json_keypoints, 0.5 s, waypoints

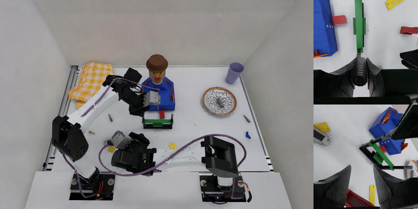R 173 90 133, 86 27 -43, 49 -65 58, 46. L 288 69 171, -2 -55 -83, -100 0 2, 19. Camera -139 -17 935, 53 2 -85, 1 -100 -2
{"right": {"points": [69.5, 57.7, 184.8, 156.4, 112.0, 114.0, 189.2, 68.9, 152.5]}, "left": {"points": [289.7, 135.2, 271.0, 268.0, 69.1, 171.3, 307.5, 69.2, 170.5]}}

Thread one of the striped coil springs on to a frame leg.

{"right": {"points": [69.5, 57.7, 184.8, 156.2, 112.1, 113.7, 189.5, 68.6, 152.9]}, "left": {"points": [291.9, 134.9, 273.1, 281.2, 67.6, 173.8, 301.2, 67.6, 173.6]}}
